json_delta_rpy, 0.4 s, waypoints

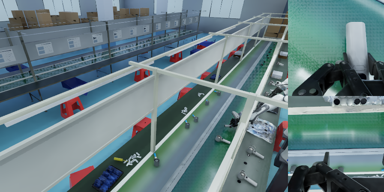R 345 -273 393, 45 1 -89, 2 100 2, 88. L 617 115 51, 43 28 -86, 52 -85 -1, 35. Camera 415 2119 1449, 54 -68 -49, -78 -62 0

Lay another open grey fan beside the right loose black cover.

{"left": {"position": {"x": -66.6, "y": 79.9, "z": 7.9}, "rotation": {"roll": -5.0, "pitch": -2.5, "yaw": 29.7}, "grip": 0.00}}
